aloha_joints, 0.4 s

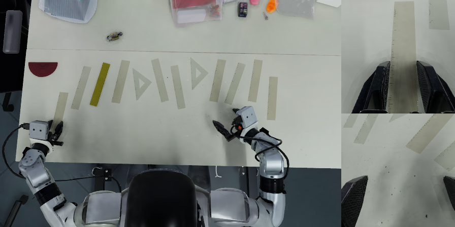R joints 8 -44 -22 -28 44 54 39, 232 -202 46, 60 52 -61, 46 -85 -27, 84. L joints 13 42 38 5 -19 26 -47, 224 371 10, 77 -12 -62, -17 -99 -2, 30. Camera 135 -2 857, 14 -2 -99, -2 -100 2
[0.231, 0.738, 0.667, 0.088, -0.328, 0.461, -0.817, 0.35, 0.140, -0.771, -0.385, -0.491, 0.763, 0.940, 0.677, 1.00]

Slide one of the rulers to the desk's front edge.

[0.460, 0.559, 0.781, -0.138, -0.373, 0.521, -0.759, 0.31, 0.140, -0.771, -0.385, -0.491, 0.763, 0.940, 0.677, 1.00]
